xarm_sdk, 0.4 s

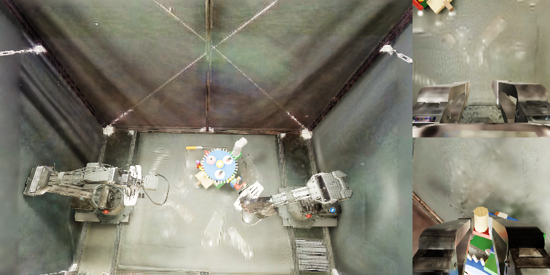R 70 -200 112, 56 -12 -82, -57 66 -49, 16. L 3 256 276, 0 -29 -96, -100 -1 1, 27. Camera -223 0 1250, 44 0 -90, 2 -100 1
right.set_servo_cartesian([70.2, -200.2, 111.9, -149.2, 17.4, -129.1])
right.set_gripper_position(233)
left.set_servo_cartesian([3.1, 255.6, 276.2, 179.7, -17.0, -89.6])
left.set_gripper_position(398)

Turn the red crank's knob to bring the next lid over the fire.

right.set_servo_cartesian([60.5, -187.0, 136.2, -149.2, 17.4, -129.0])
right.set_gripper_position(0)
left.set_servo_cartesian([3.1, 255.8, 276.0, 179.7, -16.9, -89.6])
left.set_gripper_position(396)
